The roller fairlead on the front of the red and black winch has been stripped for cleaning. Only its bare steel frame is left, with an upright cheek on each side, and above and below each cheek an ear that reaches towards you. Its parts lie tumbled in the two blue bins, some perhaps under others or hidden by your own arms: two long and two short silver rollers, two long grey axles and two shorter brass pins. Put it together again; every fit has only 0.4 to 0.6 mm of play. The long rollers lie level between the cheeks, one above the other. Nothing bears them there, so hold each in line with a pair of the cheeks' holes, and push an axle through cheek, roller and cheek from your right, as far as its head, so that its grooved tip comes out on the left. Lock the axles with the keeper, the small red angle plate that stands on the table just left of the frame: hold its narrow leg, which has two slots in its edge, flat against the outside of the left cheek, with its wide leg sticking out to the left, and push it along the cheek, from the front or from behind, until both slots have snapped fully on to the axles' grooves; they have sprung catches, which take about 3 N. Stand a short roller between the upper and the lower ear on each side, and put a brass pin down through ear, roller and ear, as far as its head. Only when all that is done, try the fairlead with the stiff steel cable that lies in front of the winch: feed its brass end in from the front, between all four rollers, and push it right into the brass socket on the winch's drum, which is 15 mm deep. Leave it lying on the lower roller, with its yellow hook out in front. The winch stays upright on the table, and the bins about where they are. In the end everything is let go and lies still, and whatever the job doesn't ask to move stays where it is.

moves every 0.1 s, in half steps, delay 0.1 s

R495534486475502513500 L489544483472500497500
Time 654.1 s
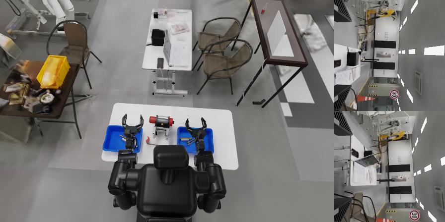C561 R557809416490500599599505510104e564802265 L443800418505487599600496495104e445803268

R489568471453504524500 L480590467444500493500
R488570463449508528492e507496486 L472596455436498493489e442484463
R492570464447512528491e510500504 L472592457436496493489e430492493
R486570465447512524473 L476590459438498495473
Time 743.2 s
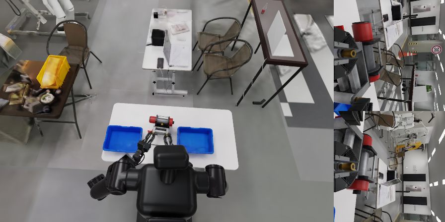C561 R505847391482512598598502517015e581801290 L477850396543522588590501456015e406792281

R500512500
R500516500498502500490
R500512500
R500504498
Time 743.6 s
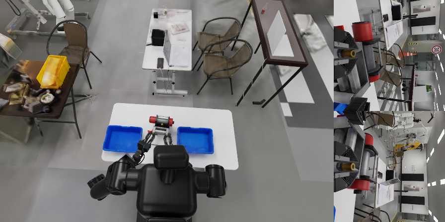C561 R505848391483512598599501517015e579802290 L477850396543522588590501456015e406792281

R500504498
R500504498
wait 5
R500504498500500500514 L500502500500500500514
R500504498500500500513 L500502500500500500513
R500504498500500498511 L500500500500500500511
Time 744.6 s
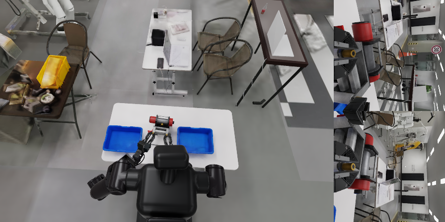C561 R505849391483512598599501517019e579802290 L477850396543522588590501456019e406792281

L500502500500500500505
hold
hold
hold
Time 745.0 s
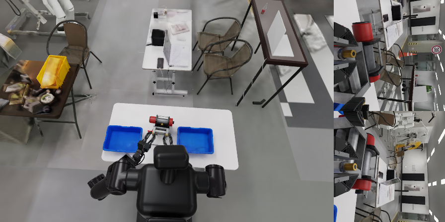C561 R505849391483512598599501517027e579802290 L477850396543522588590501456026e406792281

hold
R505492480 L489490477
R508484458 L478478455
R521488439494492500500 L475482445488498493500
R535490432490486498500 L482486447479496487500
R565494445484472493500 L502498468465492478500
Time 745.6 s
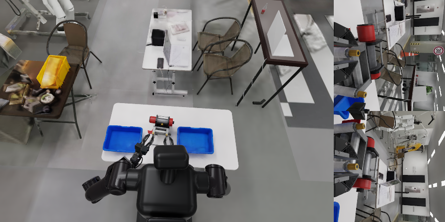C561 R508846383480513597598501520027e588799287 L474847388543525587590495457026e400787277

R580500456478460491500 L517508487453488472500
R602498469479458487500 L524506499453486472500
R601494473479454487500 L524508503453484472500
R565494487488474491500 L524510507453480474500
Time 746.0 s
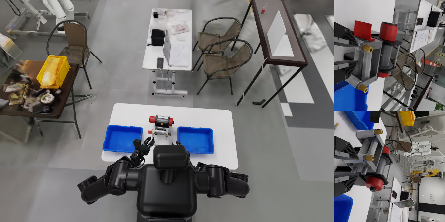C561 R523847373455530584588502547027e612784285 L477850384542546578589464473026e397784277

R530494503498494494500e520476493 L524510509453478476500
R496496500 L526512509453476476500
L524514511453472478500e547538512
L524518509455470480500e559544513
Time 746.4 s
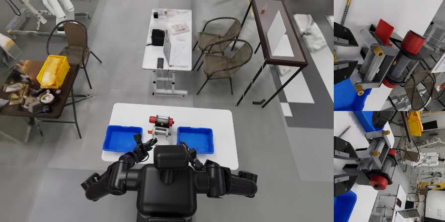C561 R529846373450534580585500553027e620776285 L482855384540566564583444506026e401789280

L522522509455466482500
L520528507453464486500
L524528509455464488500
L522530509456462490500
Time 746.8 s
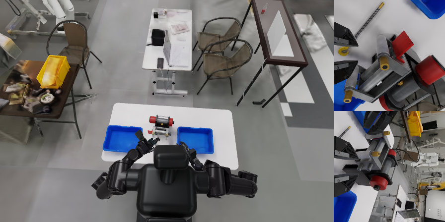C561 R528846373450534580585500553027e620776285 L487861383534581547569444546026e415797284

L524532507456460490500
L526536505456458494500
L524538505456456498500
L528538505458456500500
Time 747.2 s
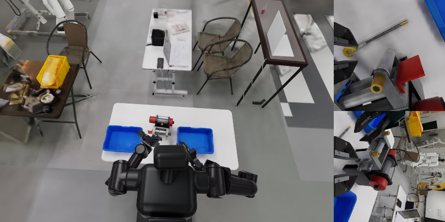C561 R528846373450534580585500553027e620776285 L491869384527592527548463580026e433803290

L526540505458454502500e569498569
L524548503466462502500e549490570
L520556507474472505500
L516572501484484503500
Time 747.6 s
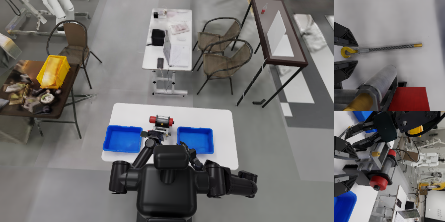C561 R528846373450534580585500553027e620776285 L495879384520598508521488597026e447803302

L512582503494494502500
L500554496e499492526
L498516498e489496516
L496498506
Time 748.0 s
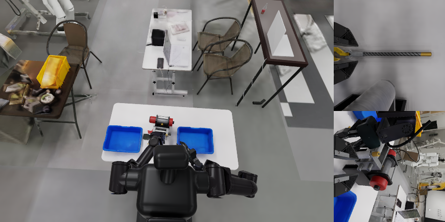C561 R528846373450534580585500553027e620776285 L498891384519598504515493599026e452802308

hold
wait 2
L504516498500498500500
L508530496
L510536494
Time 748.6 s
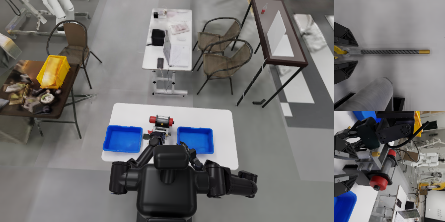C561 R528846373450534580585500553027e620776285 L498893384519598505515492599026e452801309

L510536498e497490528
L506526500498498500495e489490527
L494514504500502502495
L500504504502502500474
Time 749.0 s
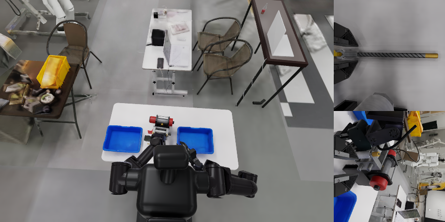C561 R528846373450534580585500553027e620776285 L500899384519598504514493599025e452800313

L498502500500500500476
L500502500500500500485
L500500498500500500488
L500500498500500500488
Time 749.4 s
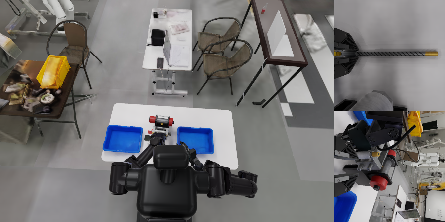C561 R528846373450534580585500553027e620776285 L500900384519598504515493599013e451800312

L500502498500500500488
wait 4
L495474478500512502490
L488450453502524504490
L483452427504544506490
L482466405504558508490e404500465
L476476405502564508490e403490483
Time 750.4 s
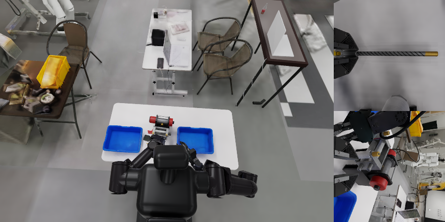C561 R528846373450534580585500553027e620776285 L496892373516599501537493593013e440801306

L476476415502568508490
L475472435500566508490
L475472445500564508490
L475470469500564506490
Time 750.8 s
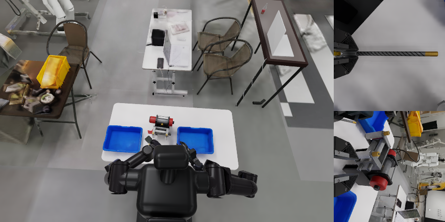C561 R528846373450534580585500553027e620776285 L491887356509599495576496565013e424798305

L475472477498566504490
L472470499498564504490
L472472507498564504490
L473472527496564504490
